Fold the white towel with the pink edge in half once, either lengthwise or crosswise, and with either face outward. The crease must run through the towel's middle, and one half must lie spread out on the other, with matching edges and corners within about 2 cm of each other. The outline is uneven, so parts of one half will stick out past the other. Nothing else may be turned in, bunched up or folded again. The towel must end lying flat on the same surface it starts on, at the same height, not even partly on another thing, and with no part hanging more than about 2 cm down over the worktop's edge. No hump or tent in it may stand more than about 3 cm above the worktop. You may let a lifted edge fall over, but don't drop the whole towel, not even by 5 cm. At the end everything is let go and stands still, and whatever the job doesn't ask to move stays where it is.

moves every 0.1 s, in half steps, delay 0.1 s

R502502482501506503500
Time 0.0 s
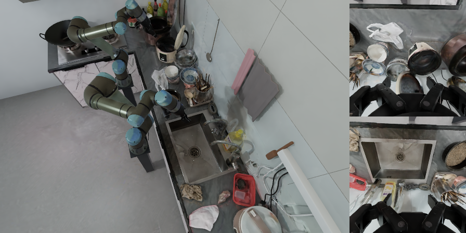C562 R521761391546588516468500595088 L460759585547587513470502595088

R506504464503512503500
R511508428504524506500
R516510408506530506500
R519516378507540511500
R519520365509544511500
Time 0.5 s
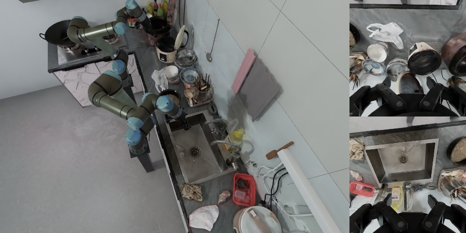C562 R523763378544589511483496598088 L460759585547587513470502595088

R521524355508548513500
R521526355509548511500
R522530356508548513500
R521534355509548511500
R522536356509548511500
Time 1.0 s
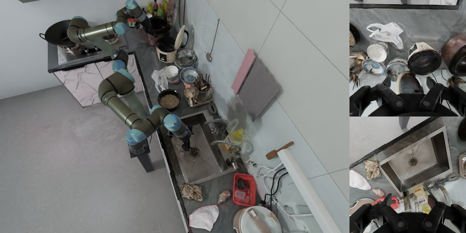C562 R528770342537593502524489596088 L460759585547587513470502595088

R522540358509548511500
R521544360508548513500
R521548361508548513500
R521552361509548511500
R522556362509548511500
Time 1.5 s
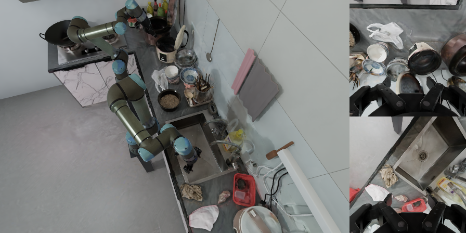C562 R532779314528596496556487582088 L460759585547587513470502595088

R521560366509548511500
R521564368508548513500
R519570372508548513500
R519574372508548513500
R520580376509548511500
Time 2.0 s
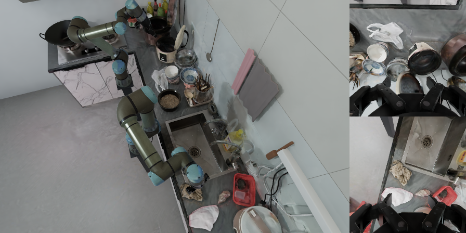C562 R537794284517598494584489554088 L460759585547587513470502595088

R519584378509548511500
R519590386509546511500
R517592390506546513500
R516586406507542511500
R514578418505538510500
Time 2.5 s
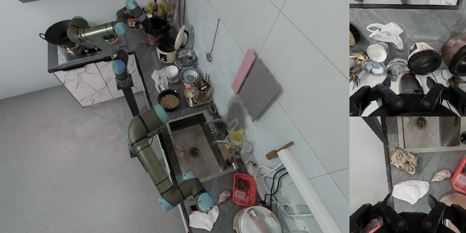C562 R541813258506600497598495519088 L460759585547587513470502595088

R510562438506528506500
R508552450504522506500
R504534468503514503500
R505524478501510503500
R501510492
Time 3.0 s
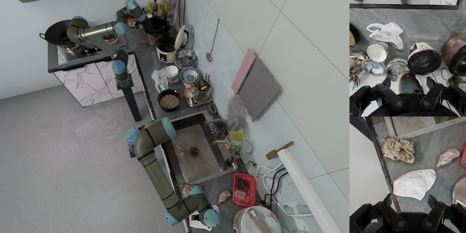C562 R543825246500600500600500500088 L460759585547587513470502595088

R499504496
hold
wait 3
R489512496500502500494
R478522495500500500494
R458544493500500500481
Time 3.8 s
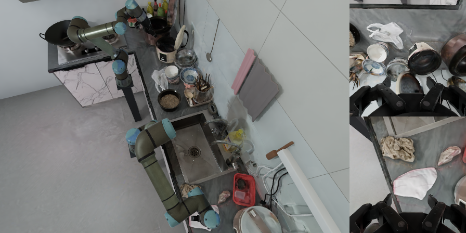C562 R542828245500600500600500498085 L460759585547587513470502595088

R446556491500500500486
R439576488500500500471
R441582487500500500483
R453584491500498500473
R462582494502500501487
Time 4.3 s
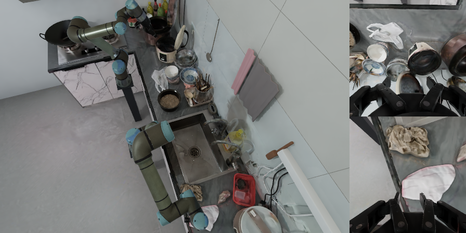C562 R531842242500600500600500498052 L460759585547587513470502595088

R480568498500500500482
R488556498500500500493
R496536499500500500492
R498522499
R500510500
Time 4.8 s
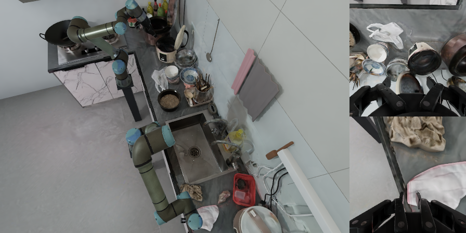C562 R526855242500600500600500499032 L460759585547587513470502595088

R500504500
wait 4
R499514502
R497526501
R498532499
R500526500
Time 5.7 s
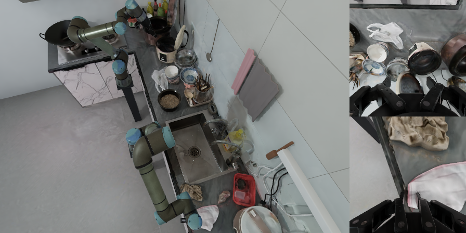C562 R526858242500600500600500498032 L460759585547587513470502595088

R500516500500500500493
R500508500500500500493
R501502498500500500478
R501502498500500500484
R500500500500500500476
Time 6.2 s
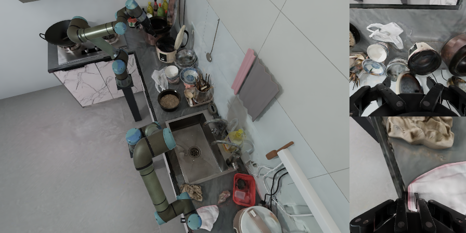C562 R526861242500600500600500498017 L460759585547587513470502595088

R500500500500500500490
R500500500500500500491
R500500500500500500491
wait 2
R502486501
R502472501
R510442501500498500491
R521422501498494499491
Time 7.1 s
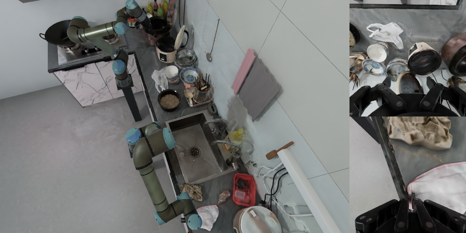C562 R526859242500600501600500498009 L460759585547587513470502595088

R538412506498490499491
R547414509498486499491
R556428510498484499491
R556442510498484499491
R536468506500490500491
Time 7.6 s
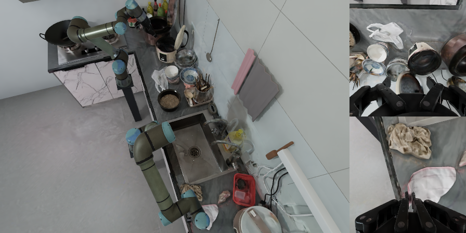C562 R535842244500600500600500507009 L460759585547587513470502595088

R516486503
hold
hold
R518492502498496499491
R534484507498492499491
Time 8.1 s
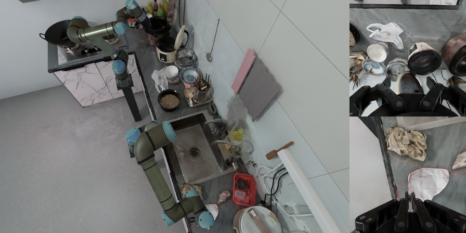C562 R538839244500600500599500511009 L460759585547587513470502595088

R563478512500484500491
R577478517500478500491
R596492521500474500491
R601508525500472500491
R602532523500474500491
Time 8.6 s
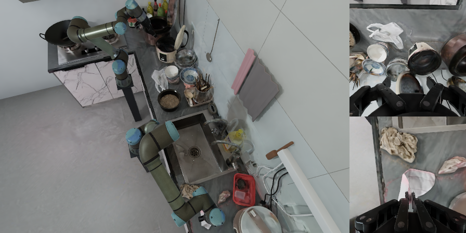C562 R554836248500600500597500525009 L460759585547587513470502595088

R596546521500474500491
R580560518500480500491
R567564514500484500491
R545564511500490500491
R535558508501492498491
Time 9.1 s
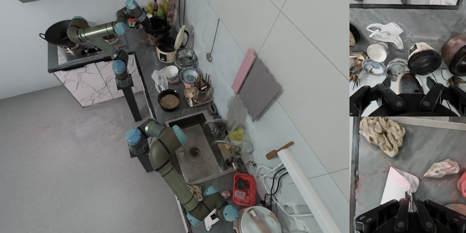C562 R573849252499600500591500541009 L460759585547587513470502595088

R522544505
R516536503500496500491
R508518503
R504508501
hold
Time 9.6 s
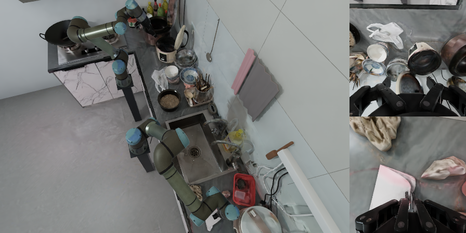C562 R576856253499600500590500543009 L460759585547587513470502595088

hold
R502498501500500500514
R502498501500500500510
R500496500500500500517
R498496499500500500507
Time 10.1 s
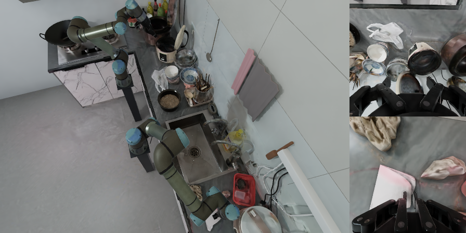C562 R576856253499600500590500543019 L460759585547587513470502595088

R496484499500500500509
R496472499
R489444496499500497523
R484426492499500497520
R467406491500500500540
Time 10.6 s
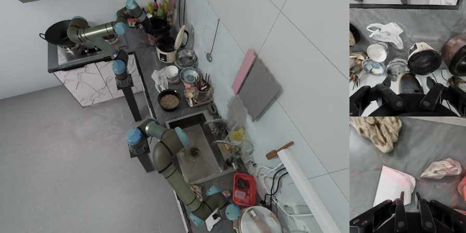C562 R574848253500600500590500544042 L460759585547587513470502595088

R459400491500500500528
R452402486500500500539
R452414486498500499529
R461444491500500500517
R471460492
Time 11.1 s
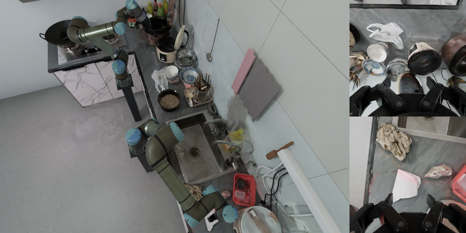C562 R566831251500600500590500544086 L460759585547587513470502595088

R484484497
R492492497
hold
hold
hold
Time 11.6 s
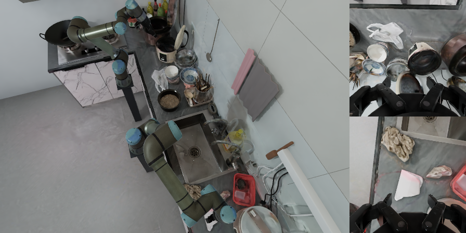C562 R563827250500600500590500544088 L460759585547587513470502595088

hold
hold
hold
hold
hold
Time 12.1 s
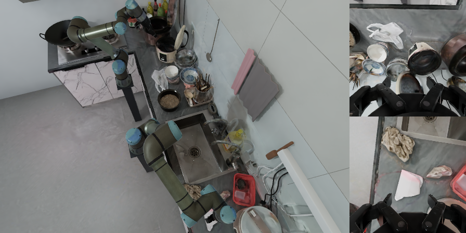C562 R563827250500600500590500544088 L460759585547587513470502595088

hold
hold
hold
hold
hold
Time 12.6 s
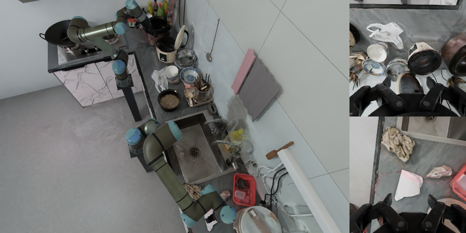C562 R563827250500600500590500544088 L460759585547587513470502595088

done
